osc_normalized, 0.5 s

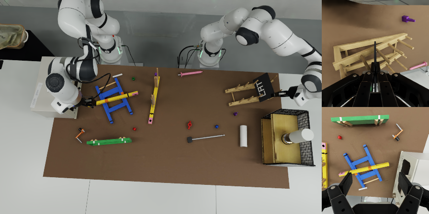R 585 -369 367, 1 -1 -100, 8 -100 1, 87. L 415 727 167, -16 -47 -87, 19 -88 44, 6. Camera 875 42 1449, -27 -1 -96, -4 100 0

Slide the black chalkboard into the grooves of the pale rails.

[0.000, 0.000, 0.000, 0.000, 0.000, 0.000, -0.99, -0.031, 0.132, 0.276, 0.000, 0.000, 0.000, 0.99]
